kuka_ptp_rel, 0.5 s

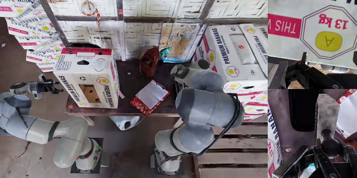R joints -4 -3 -12 -148 18 157 -34, 481 -406 287, 25 6 -97, -6 100 4, 36. L joints -102 -68 146 -76 -26 68 -148, 436 535 261, 5 -100 0, 22 1 97, 88. Camera -137 -47 1293, 48 1 -88, 2 -100 0

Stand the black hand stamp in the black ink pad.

R: PTP_REL {A1 -1.01, A2 3.95, A3 -0.33, A4 1.19, A5 3.73, A6 2.74, A7 -3.07}
R: GRIP(0.0)
L: GRIP(88.0)
